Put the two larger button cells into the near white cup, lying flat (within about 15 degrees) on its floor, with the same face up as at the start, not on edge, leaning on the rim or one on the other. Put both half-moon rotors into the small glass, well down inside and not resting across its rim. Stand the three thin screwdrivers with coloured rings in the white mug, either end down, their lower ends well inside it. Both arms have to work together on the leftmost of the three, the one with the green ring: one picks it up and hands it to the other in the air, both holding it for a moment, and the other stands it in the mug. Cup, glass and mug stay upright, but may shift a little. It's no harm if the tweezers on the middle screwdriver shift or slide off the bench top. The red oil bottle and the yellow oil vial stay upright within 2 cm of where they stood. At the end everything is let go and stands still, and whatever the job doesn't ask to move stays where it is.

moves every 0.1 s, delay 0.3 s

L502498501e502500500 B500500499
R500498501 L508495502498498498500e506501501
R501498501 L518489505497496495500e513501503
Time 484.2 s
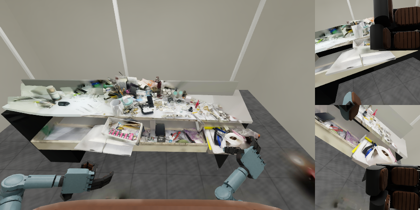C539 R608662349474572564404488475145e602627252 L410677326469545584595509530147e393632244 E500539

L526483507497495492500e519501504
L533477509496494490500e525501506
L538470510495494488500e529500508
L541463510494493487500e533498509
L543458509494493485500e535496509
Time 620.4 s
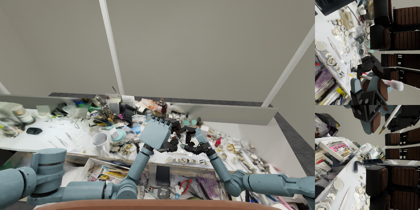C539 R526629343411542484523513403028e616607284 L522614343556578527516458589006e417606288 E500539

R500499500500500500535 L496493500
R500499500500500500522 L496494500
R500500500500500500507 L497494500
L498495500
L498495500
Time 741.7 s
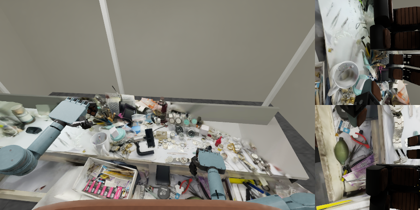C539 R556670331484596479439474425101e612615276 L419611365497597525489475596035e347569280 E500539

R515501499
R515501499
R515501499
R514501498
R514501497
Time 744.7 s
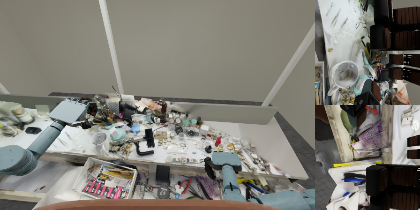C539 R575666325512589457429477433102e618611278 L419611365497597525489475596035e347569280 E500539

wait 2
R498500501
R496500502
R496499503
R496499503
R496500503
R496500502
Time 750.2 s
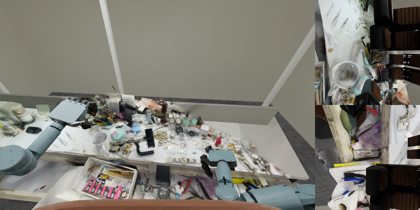C539 R574667326510590457429476433103e615611280 L419611365497597525489475596035e347569280 E500539

R502501495
R501500497
R501501498
hold
R500497500
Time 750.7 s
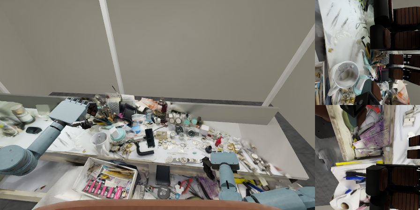C539 R575667324511589457429476434103e616611279 L419611365497597525489475596035e347569280 E500539

R500493501
R500495502
R500499503
R499500502
R499500502
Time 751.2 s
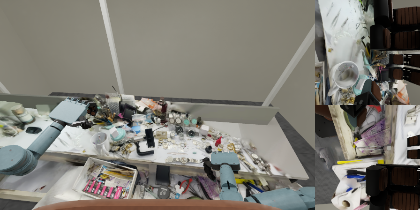C539 R575666323511589456429476434102e616611279 L419611365497597525489475596035e347569280 E500539

R499500503
R500500503
R500500502
R500500502
R499500503
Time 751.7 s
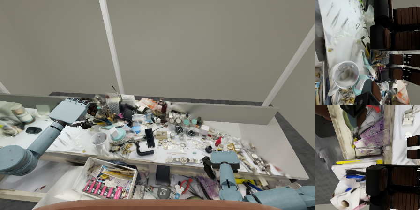C539 R575666325511589456429476434102e616611280 L419611365497597525489475596035e347569280 E500539

R499500502
hold
hold
hold
hold
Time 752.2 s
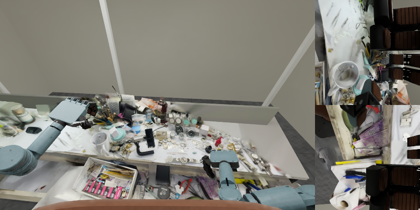C539 R575665326511589456429476434102e615611280 L419611365497597525489475596035e347569280 E500539

R500500501
R499501501
R498501501
R498500501
R499501501
R500502500
R500503499
R500503499
hold
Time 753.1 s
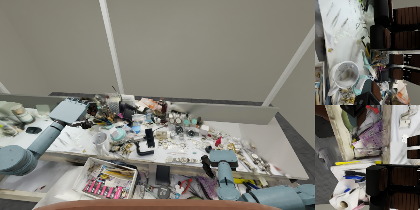C539 R575666326511589456429476434102e615611280 L419611365497597525489475596035e347569280 E500539

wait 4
R500501500
R500502500
hold
hold
hold
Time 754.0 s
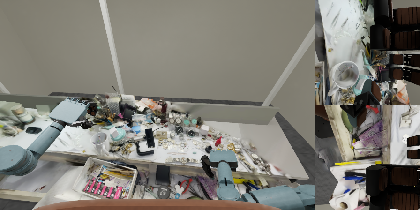C539 R575666326511589456429476434101e615611280 L419611365497597525489475596035e347569280 E500539

hold
R500500496
R501500493
R502501493
R502501494
R501501494
R500500494
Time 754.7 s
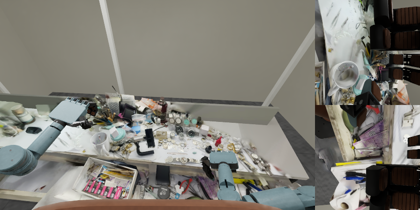C539 R575666324511589456429476433102e615612279 L419611365497597525489475596035e347569280 E500539

R500500495
R501501495
R501501496
R501500496
R500500497
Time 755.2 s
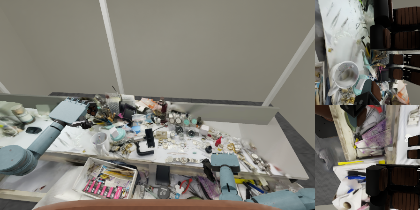C539 R575667321511589457429476433102e615612278 L419611365497597525489475596035e347569280 E500539

R500501498
R500501497
R501500497
R500500497
R500501497
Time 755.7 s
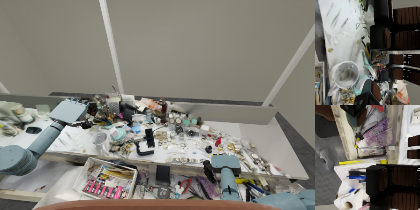C539 R575667320511589457429476434103e616613277 L419611365497597525489475596035e347569280 E500539

R501501498
R501500498
R500500497
R500501497
R500501498
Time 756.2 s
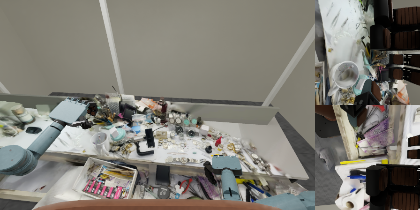C539 R575667319511589457429476434103e616613277 L419611365497597525489475596035e347569280 E500539

R500500498
R500500498
hold
hold
hold
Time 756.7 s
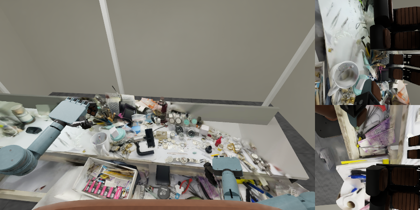C539 R575667318511589456429476434103e616614276 L419611365497597525489475596035e347569280 E500539

hold
R500500499
R500500498
R499501497
R499500497
R499500499
R499501499
R500500498
R500500497
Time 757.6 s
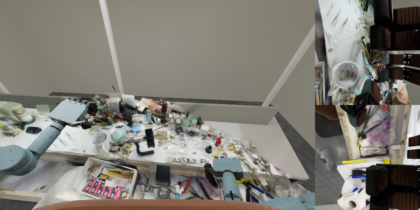C539 R575667317511589456429476434103e616614276 L419611365497597525489475596035e347569280 E500539

R500500498
hold
hold
hold
hold
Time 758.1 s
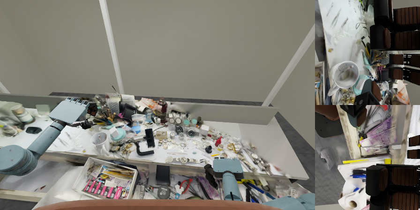C539 R575667315511589457429476434103e616614276 L419611365497597525489475596035e347569280 E500539

R500500499
hold
R500501499
R500501499
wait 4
R500497500
R500495501
R500493501
R500491500
R500495500
hold
hold
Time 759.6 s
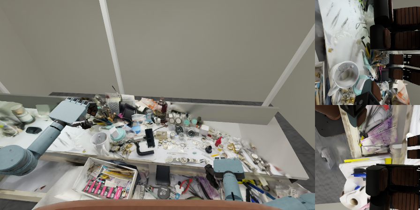C539 R575664315512589456429476434102e616614276 L419611365497597525489475596035e347569280 E500539

hold
R500494500500500499472
R500488500501500499472
R499482500501500501464
R499478500500500501468
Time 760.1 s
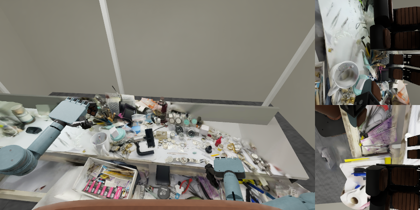C539 R576663315512589456429477434076e615613276 L419611365497597525489475596035e347569280 E500539

R499484500
R499492501
R500497500
hold
hold
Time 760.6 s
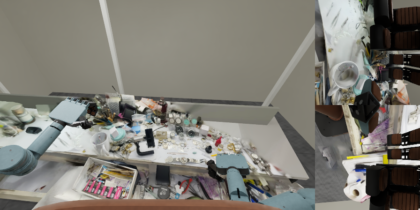C539 R575655315512589456429477434036e615612278 L419611365497597525489475596035e347569280 E500539

hold
R501501502501501499500e499500500
R504504507504503499500e500502498
R508508512508504498500e501503496
R513512517512505497500e502505494
R517513521515505495500e502506492
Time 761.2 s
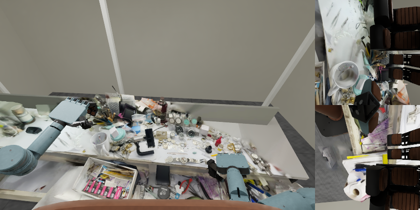C539 R576655317511591460427480435036e615613278 L419611365497597525489475596035e347569280 E500539

R520512522518504494500e502507490
R520511523521502493500e502508489
R519509522522498492500e502508488
R516507519522493491500e503508487
R512506515521490490500e503508486
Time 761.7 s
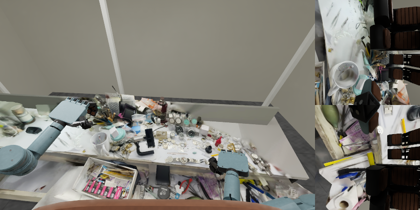C539 R584661328516598488422505438036e615615274 L419611365497597525489475596035e347569280 E500539

R506505511519487490500e502508486
R500506506516483490500e503507486
R495507501514481490500e503506487
R493509496511482490500e501506488
R492511493507483491500e501505489
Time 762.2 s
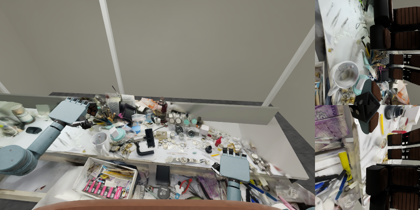C539 R587664336529590534443544430036e616619267 L419611365497597525489475596035e347569280 E500539

R492511493505485493500e502504491
R494509494503489494500e501503493
R496505495501493496500e501502496
R499502498e500501499
hold
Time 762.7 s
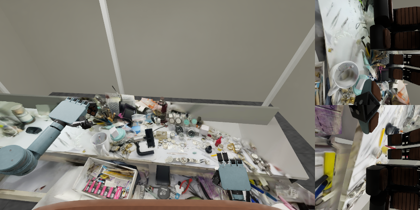C539 R583668333529581551469558425036e617621262 L419611365497597525489475596035e347569280 E500539

hold
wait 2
R500503499
R500506499501501500500
R501507499
R499506498
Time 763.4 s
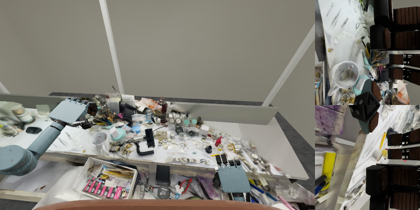C539 R584669333528581552471559424037e617622261 L419611365497597525489475596035e347569280 E500539

R500505498
R500504499
R500504500
R500503499
R500503499
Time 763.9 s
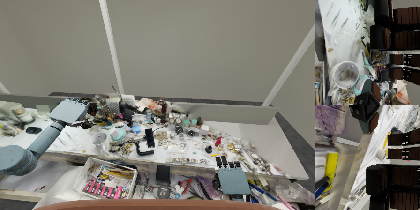C539 R584672332529580552471559425037e614623259 L419611365497597525489475596035e347569280 E500539

R500504500
R500503500
R500502500
R500503500
R500503499
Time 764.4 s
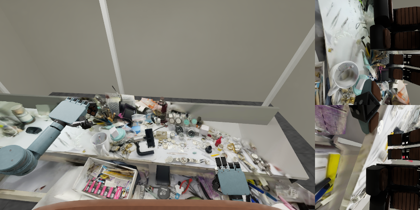C539 R584673332529580552471559425037e612624258 L419611365497597525489475596035e347569280 E500539

R499503499
R500503500
R500502500
R500502500
R499503500
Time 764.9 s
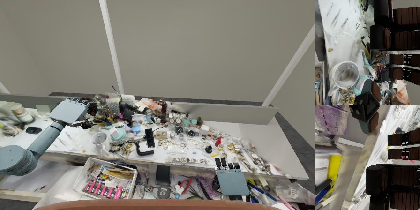C539 R584675332529580552471559425037e611625257 L419611365497597525489475596035e347569280 E500539

R499503500
R499502500
hold
hold
hold
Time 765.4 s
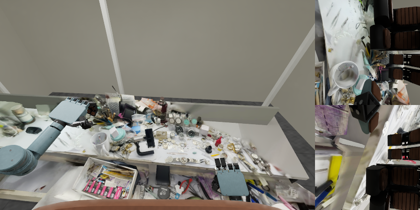C539 R584676332529580552471559425037e609625256 L419611365497597525489475596035e347569280 E500539

hold
R500501503
R499501506
R499500505
R499500504
R499500502
hold
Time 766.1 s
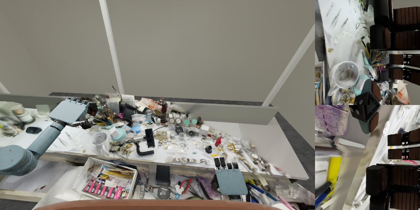C539 R584676333529581552471559425037e608626256 L419611365497597525489475596035e347569280 E500539

R500500500500500501495
R500500500500500501495
R500500500
hold
hold
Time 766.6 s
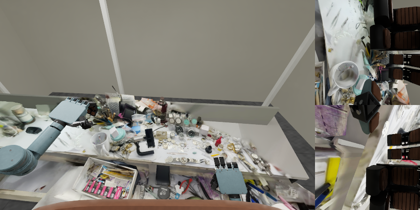C539 R583676334529581552471559425032e608626256 L419611365497597525489475596035e347569280 E500539

hold
R500500500500500500491
R500501500500500500491
hold
hold
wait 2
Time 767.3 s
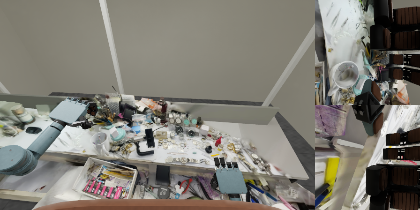C539 R583676334528581552470559425023e608626256 L419611365497597525489475596035e347569280 E500539

hold
R501500500500500500491
R501499500500500500491
hold
hold
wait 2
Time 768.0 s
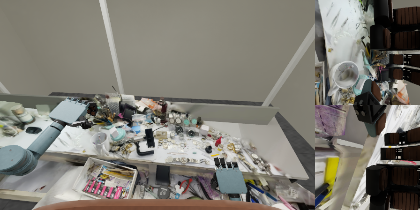C539 R583676334529581552470559425014e608626256 L419611365497597525489475596035e347569280 E500539

R500500500500500500488
R500500500500500500488
hold
hold
hold
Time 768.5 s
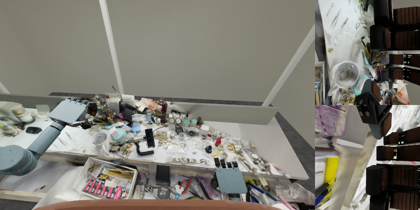C539 R583675335529580552470559425000e608625257 L419611365497597525489475596035e347569280 E500539

hold
R501496500
R500492500
R500480501
R501469501
R502455501
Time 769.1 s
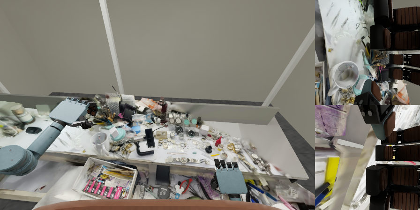C539 R583675334528581552471559424000e612623259 L419611365497597525489475596035e347569280 E500539

R501447501
R502468502
R502492501
hold
hold
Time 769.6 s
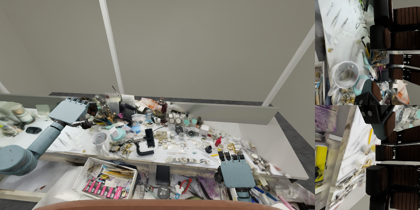C539 R583654334528581552470559425000e627615266 L419611365497597525489475596035e347569280 E500539

R505499504499499500500
R510498507497498500500
R512498509497498499500
R512498509497498499500
R512498508497498500500
R513498508497498500500
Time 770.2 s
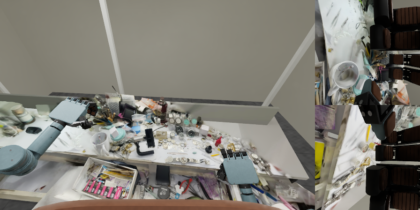C539 R586654336527582550472556422000e631612267 L419611365497597525489475596035e347569280 E500539

R512498508497498500500
R511498508497498500500
R512498508497498500500
R513497509497498499500
R513497509497498499500
